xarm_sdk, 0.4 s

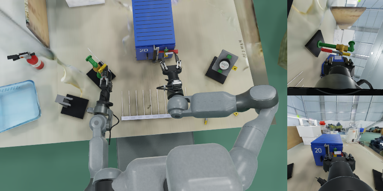R 579 -77 174, 94 2 -34, 3 -100 4, 57. L 536 234 138, 98 -16 -11, 13 14 98, 57. Camera 109 85 1492, 20 -1 -98, -8 -100 0
right.set_servo_cartesian([579.4, -77.4, 174.1, 173.8, -69.9, 7.7])
right.set_gripper_position(541)
left.set_servo_cartesian([536.1, 234.2, 138.4, 96.4, 9.0, 81.5])
left.set_gripper_position(541)

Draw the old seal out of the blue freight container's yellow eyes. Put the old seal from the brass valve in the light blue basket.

right.set_servo_cartesian([584.2, -77.5, 171.0, 174.0, -69.4, 7.4])
right.set_gripper_position(476)
left.set_servo_cartesian([537.4, 233.7, 138.6, 96.9, 9.1, 81.8])
left.set_gripper_position(474)
